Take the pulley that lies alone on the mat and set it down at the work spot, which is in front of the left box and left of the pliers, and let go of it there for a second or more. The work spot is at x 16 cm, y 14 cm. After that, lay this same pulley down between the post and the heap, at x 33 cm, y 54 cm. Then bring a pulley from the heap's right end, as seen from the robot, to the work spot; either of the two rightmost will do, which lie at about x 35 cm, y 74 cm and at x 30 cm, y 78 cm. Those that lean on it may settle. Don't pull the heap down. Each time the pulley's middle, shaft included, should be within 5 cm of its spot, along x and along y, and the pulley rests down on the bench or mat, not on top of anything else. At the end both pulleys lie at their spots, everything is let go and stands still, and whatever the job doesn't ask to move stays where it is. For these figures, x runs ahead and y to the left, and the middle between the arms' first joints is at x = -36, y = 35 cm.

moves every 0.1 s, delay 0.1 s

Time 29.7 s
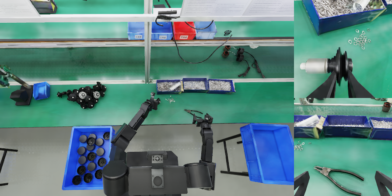C566 R615796349498535594600498502099e615790227 L531808378554568551584465458017e454782296

L481491505502495498490
L481492506502495498490
L476495508501493498490
L466495511501491499490
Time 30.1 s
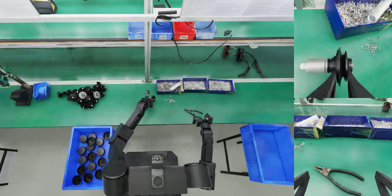C566 R615796349498535594600498502099e615790227 L519805382548567557588465467017e449782295

L477496507501494499490
L480496508501495498490
L478496511501494498490
L470497516501492499490
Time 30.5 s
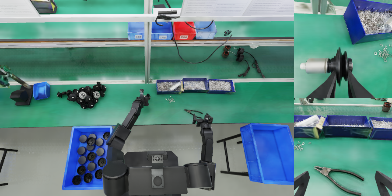C566 R615796349498535594600498502099e615790227 L509804386542566562590465475017e445782293

L476499511500494500490
L476500513500494499490e498500499
L475495519501493498490e499498502
L468496523501490499490
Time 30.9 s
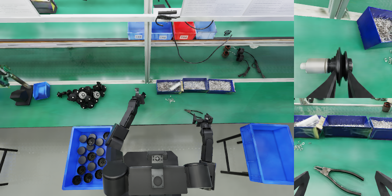C566 R615796349498535594600498502099e615790227 L499806391537566565592464483017e443781293

L481495516501494500490
L480494517501495500490
L473495521501493500490
L465495526501491500490
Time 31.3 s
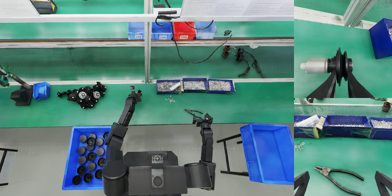C566 R615796349498535594600498502099e615790227 L490806397532567568593464492017e442780294

L476494517501494500490
L480501514501496499490
L480506515501497499490
L475508516500495500490
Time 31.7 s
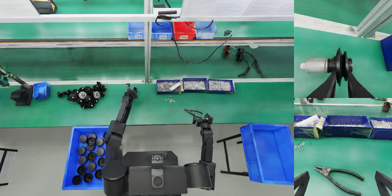C566 R615796349498535594600498502099e615790227 L482806402527566570593465497017e441777297

L478504514500496500490
L486503510
L490503509
L491503507
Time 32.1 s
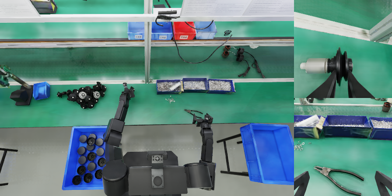C566 R615796349498535594600498502099e615790227 L475811407524567571594465501017e440775299

L492502506
L493499506
L495498505
L496498505
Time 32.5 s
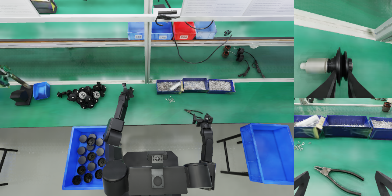C566 R615796349498535594600498502099e615790227 L473815407524567570594466501017e440774300

L497501504
L498499504
L498499503
L499499502
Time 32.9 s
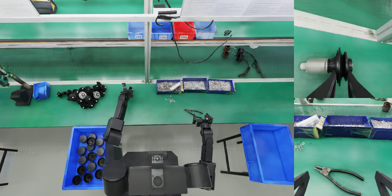C566 R615796349498535594600498502099e615790227 L472815408524566571594465501017e440774300

hold
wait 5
L500499501501499499530
L500499500501500499530
L502499499500500500525
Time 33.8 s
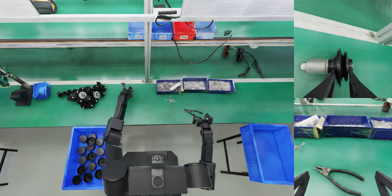C566 R615796349498535594600498502099e615790227 L471815409524565572593465502031e440774300

L502500499500500500505
L503499499
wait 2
L499491492
L496481485
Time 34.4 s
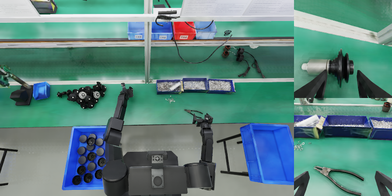C566 R615796349498535594600498502099e615790227 L471815409523566571593464503046e439774300

L488474484503503507500
L478476484503505513500
L479483490503507517500
L484491495504508519500
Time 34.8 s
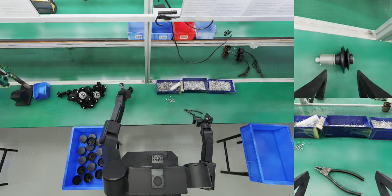C566 R615796349498535594600498502099e615790227 L466806403519568571597475498046e433774296

L487498497502508519500
L485498499502507518500
L482494502503507519500
L482493503503507519500
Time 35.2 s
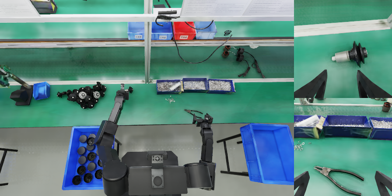C566 R615796349498535594600498502099e615790227 L460806401508570571599501488046e427771295

L482494502503507519500
L482496502503507519500
L481496501502507519500
L481496501502507519500
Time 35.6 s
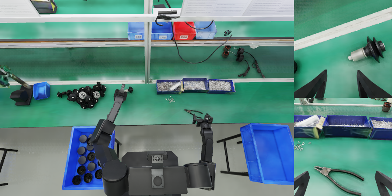C566 R615796349498535594600498502099e615790227 L453805402497569572594527479046e422766296

L479496502503507519500
L479498502503507518500
L477499502502507518506
L475500502502506519506
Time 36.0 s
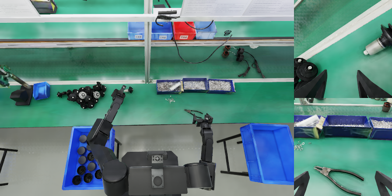C566 R615796349498535594600498502099e615790227 L446805402487564575581551470047e418761297

L472500502502506519507e491492498
L471503501501506519505e491493498
L469505500502504518507
L468506500501505520505
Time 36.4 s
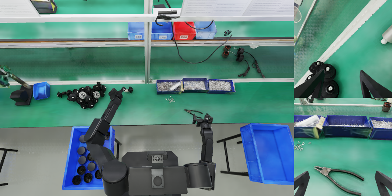C566 R615796349498535594600498502099e615790227 L440804403481558579564569465055e415759296

L469507504501504516505
L471507508501502511500
L474509508500501509500
L478508506500501508500
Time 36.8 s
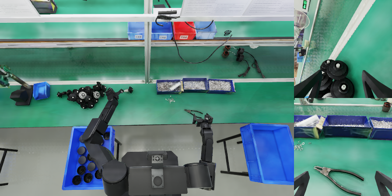C566 R615796349498535594600498502099e615790227 L430807404475551582545582463061e414756297

L487504504500500505500
L491504504
L492503506
L493504507
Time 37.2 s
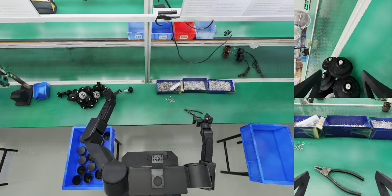C566 R615796349498535594600498502099e615790227 L424809405472550582541583463061e414755298

L496505507
L498505506
L496505506
L496503505
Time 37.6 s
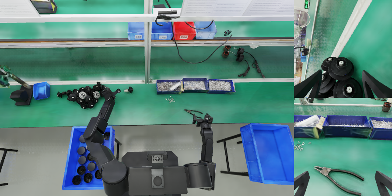C566 R615796349498535594600498502099e615790227 L423810407472550582541584463061e415755299

L498502503
L500501502
L502501502
L502500502
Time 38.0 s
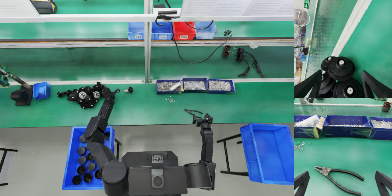C566 R615796349498535594600498502099e615790227 L421811408472550582541584463061e416755300

L502500502
L502500502
L502500502
hold
